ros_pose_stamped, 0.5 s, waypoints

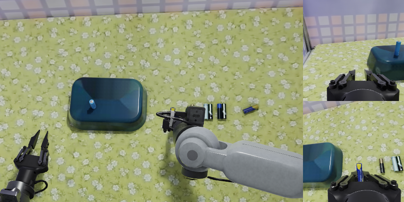R 471 -128 97, 50 11 -86, -9 -98 -18, 13. L 452 247 71, 92 -21 -34, -22 -97 0, 25. Camera 150 -45 1223, 31 -2 -95, -7 -100 0
right_pose: {position: {x: 0.4714, y: -0.1283, z: 0.0973}, orientation: {x: -0.961, y: 0.067, z: -0.258, w: 0.073}}
right_gripper: {position: 0.0134}
left_pose: {position: {x: 0.4524, y: 0.2473, z: 0.0712}, orientation: {x: 0.815, y: -0.092, z: 0.569, w: 0.064}}
left_gripper: {position: 0.0247}

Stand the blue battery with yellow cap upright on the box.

right_pose: {position: {x: 0.4897, y: -0.0337, z: 0.1116}, orientation: {x: -0.858, y: -0.073, z: -0.487, w: 0.143}}
right_gripper: {position: 0.0000}
left_pose: {position: {x: 0.4525, y: 0.2473, z: 0.0713}, orientation: {x: 0.814, y: -0.092, z: 0.570, w: 0.063}}
left_gripper: {position: 0.0248}
